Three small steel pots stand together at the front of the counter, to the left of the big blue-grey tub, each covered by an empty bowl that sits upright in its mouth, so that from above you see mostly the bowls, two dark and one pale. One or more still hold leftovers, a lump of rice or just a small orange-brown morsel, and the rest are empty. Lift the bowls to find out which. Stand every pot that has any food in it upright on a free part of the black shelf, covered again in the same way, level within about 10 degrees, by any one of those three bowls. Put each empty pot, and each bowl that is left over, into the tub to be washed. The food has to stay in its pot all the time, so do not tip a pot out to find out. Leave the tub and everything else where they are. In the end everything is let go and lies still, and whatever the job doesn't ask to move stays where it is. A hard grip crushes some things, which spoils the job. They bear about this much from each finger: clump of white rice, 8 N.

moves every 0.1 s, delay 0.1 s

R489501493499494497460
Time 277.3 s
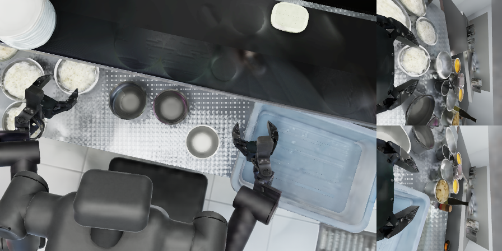C585 R557835289495557582600500506103e521787160 L391837324535558573589504455103e378790192

R478502485498489494460
R460504473496480489460e529469465
R447506464494473486460e539460461
R440509458492468484470
R438509457492468485480
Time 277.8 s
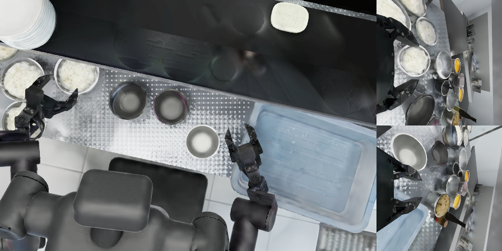C585 R541836279481563575592483537051e530777150 L391837324535558573589504455103e378790192

R439507458493468485491
R438506458493468485500
R443505461494471487500
R447504464494474488500
R461504473495482492500
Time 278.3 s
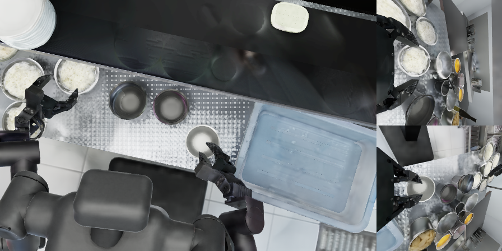C585 R511840258467580550548468582036e546762145 L391837324535558573589504455103e378790192

R470501482497487496500
R486501490499494498500
R494499497
hold
hold
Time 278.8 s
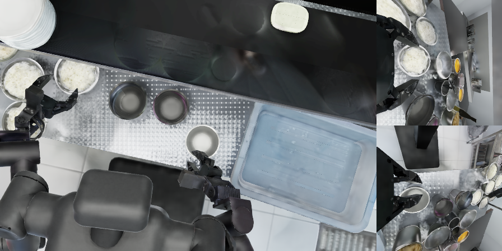C585 R504840254465582545538469587036e551760147 L391837324535558573589504455103e378790192

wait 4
R504514500
R509528501
R510530502
R506523505
R502512504
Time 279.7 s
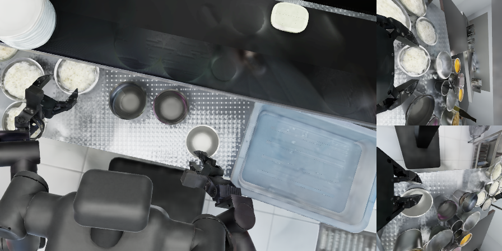C585 R506849254465582545538469587036e551762149 L391837324535558573589504455103e378790192

R501504502
hold
hold
hold
R501500501500500500464
R500500501499500500464
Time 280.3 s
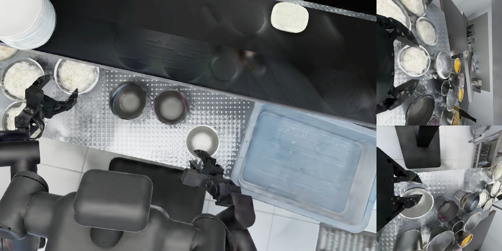C585 R506850255465582545538469587026e551763150 L391837324535558573589504455103e378790192

R501500500499500500474
R500500500500500500493
R500500499500500500493
R500500500500500500493
R500484500
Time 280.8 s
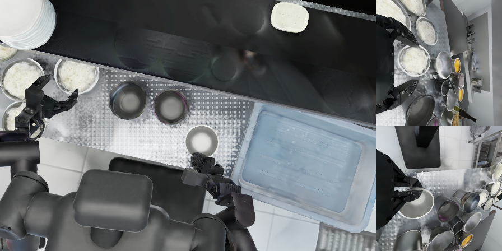C585 R506850255465582545538469587008e552762149 L391837324535558573589504455103e378790192

R500469500
R507450500
R514441497
R536453493
R554471489
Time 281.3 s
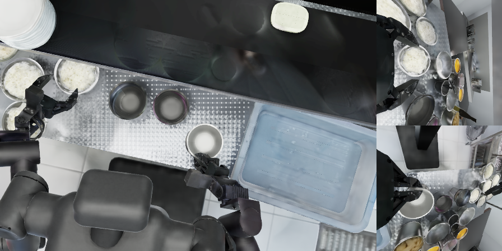C585 R511828254462581544537470588008e552754144 L391837324535558573589504455103e378790192

R575491485500502497493
R581499484500502497493
R580503483499502497493
R575502485
R555501489
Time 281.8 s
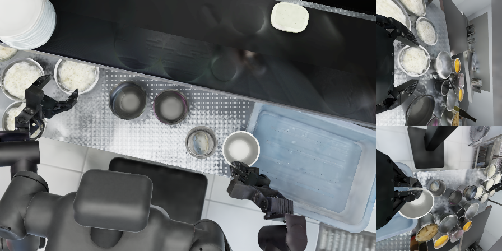C585 R543826247464582544537469587008e550745139 L391837324535558573589504455103e378790192

R539500493
R518499498
R508500501
R500499502
hold
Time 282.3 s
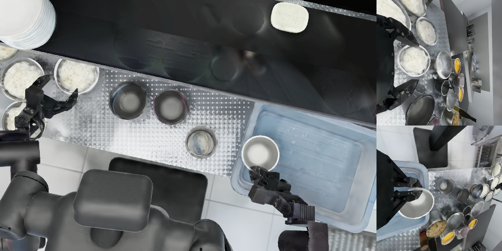C585 R556826244466583545538469587008e552744140 L391837324535558573589504455103e378790192

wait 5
L511499491500504501460
L522499482500508503460
L539499467499514504460e473479480
L551499456498519505460e465472479
L555501449497522507470
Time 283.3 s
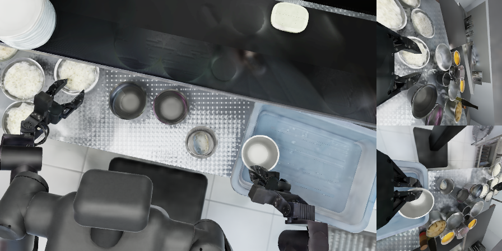C585 R556826244465583545538469587008e552744140 L402835316542559569582508443060e373785188

L556501449498521507481
L558499451498521506492
L558499451498522506500e473485505
L560500454498522506500e474492516
L560502455498522507500
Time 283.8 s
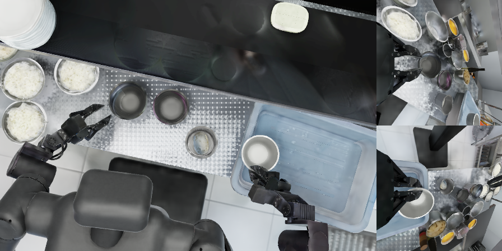C585 R556826244465583545538469587008e552744140 L432835290556569546551515415036e360777187

L564501459499523506500
L565501462499523505500
L566502466499523505500
L568501470500524505500
L569503474501524506500
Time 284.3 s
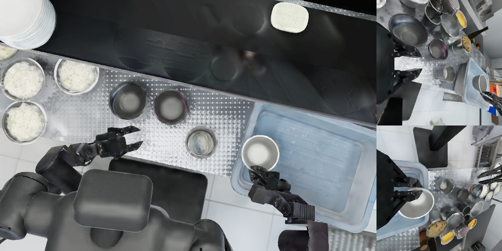C585 R556826244465583545538469587008e552744140 L463839269560577519512514402036e361785208

L570504477501524506500
L572505479501524505500
L571506482501523505500e564518555
L566506484501521505500
L561505485501519504500
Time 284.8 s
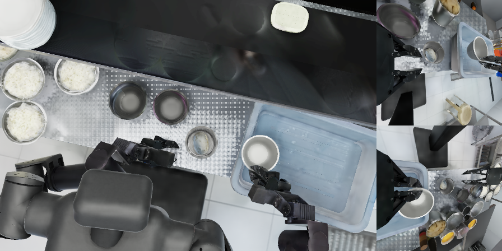C585 R556826244465583545538469587008e552744140 L492844257554584496474511404036e381797233

L546504490501515503500
L532502494501510502500
L516501498501504501500
L506499499
hold
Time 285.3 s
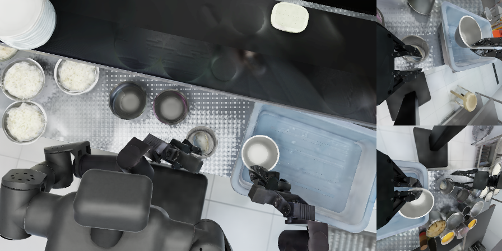C585 R556826244465583545538469587008e552744140 L509846252549586486457511410036e399797243

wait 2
L500511502
L500521504
L497528505
L496530505
L496524504
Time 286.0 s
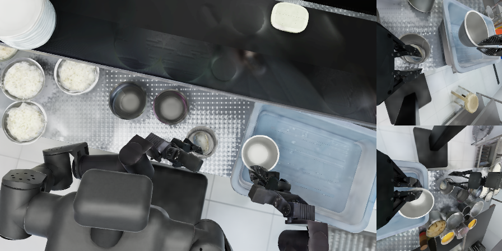C585 R556826244465583545538469587008e552744140 L509855254550586487456512411036e398798242

L497517502e498499503
L499507501e499499505
L498502502
hold
hold
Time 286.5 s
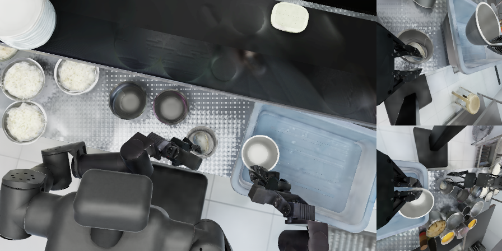C585 R556826244465583545538469587008e552744140 L509859254549586487457511410036e398797242

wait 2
L500500500500501500464
L500500500500500500464
L500500500500500500474
L500500500500500500491
L500500500500500500491
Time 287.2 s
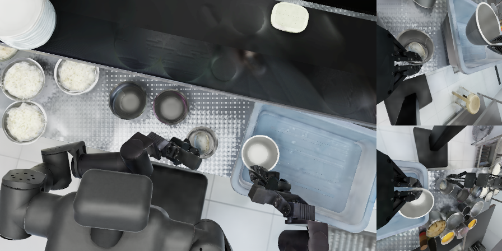C585 R556826244465583545538469587008e552744140 L509859255549586487457511411010e397797243

L500500500500500500491
L500487500e500497511
L500474500e501495516
L499455501501507499491
L496446500501512499491
L496455504502510499491
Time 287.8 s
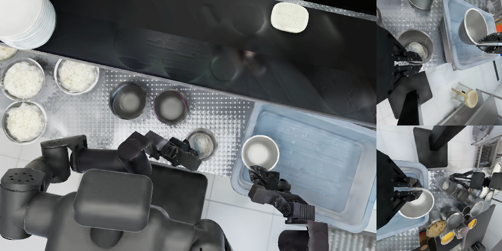C585 R556826244465583545538469587008e552744140 L506845252547586481449508414010e397795250

L498467505502507499491
L499484503501503499491
L501493503
L500498502
L501498501
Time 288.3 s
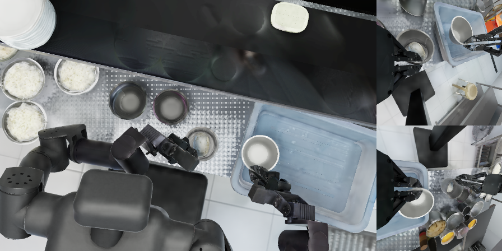C585 R556826244465583545538469587008e552744140 L506837253546586479444510417010e397792257

L501498501
L501498501
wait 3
L496486501501502500491
L491472502501504500491
L485451506501506500491
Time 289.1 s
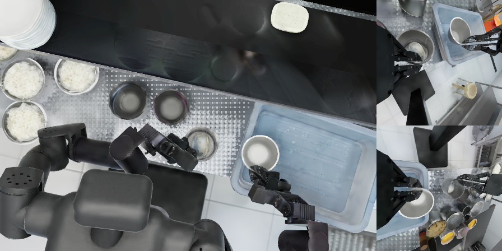C585 R556826244465583545538469587008e552744140 L504831253546586478442510419010e397789261

L480437509501506500491
R487494503500498500493 L481428515502505499491
R473489505500497500493 L482428517502505499491
R455478509500494500493 L485428519502504499491
R443470512500493501493 L486427521503503499491e505448545
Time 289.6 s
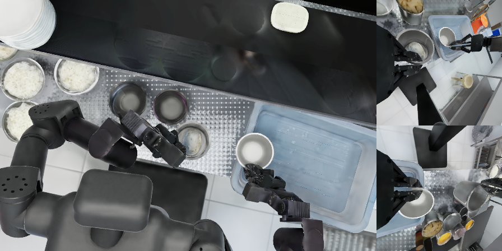C585 R546821246464583543534469589008e553744140 L493798257542586472434508425010e397775278

R443457516501491500493 L488426522503502498491e504443542
R450450517500490500493 L488425525504501498491
R463440520501488500493 L488425525503500499491
R474434522502488499493 L489426524
R487431524502489498493 L491429534503498498491
